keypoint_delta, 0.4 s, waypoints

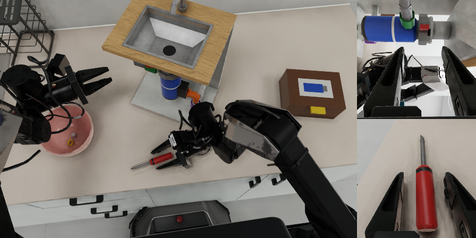R -56 750 219, -90 29 -32, -33 -1 94, 42. L -183 570 376, 90 3 44, 2 -100 2, 37. Camera 763, 0 91 42, 100 0 0

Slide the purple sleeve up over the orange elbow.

R537446498483513536505516550 L500500500500495500500504500
